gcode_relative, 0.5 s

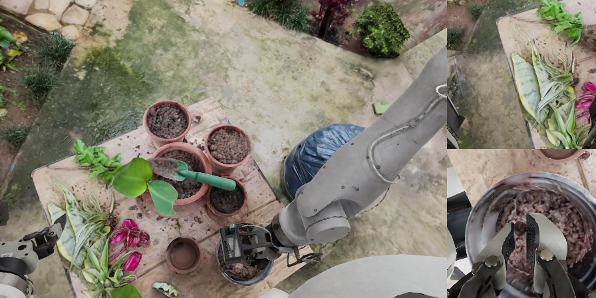R 212 -11 122, 2 54 -84, 92 -34 -19, 10. L 452 345 229, 79 -23 -58, -27 -96 1, 121. Camera 191 177 890, 32 -33 -89, -47 -87 15

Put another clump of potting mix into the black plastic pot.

T1 G91 G1 X-0.4 Y9.8 Z-22.4 A0.1 B0.1 C-0.3 S4.8
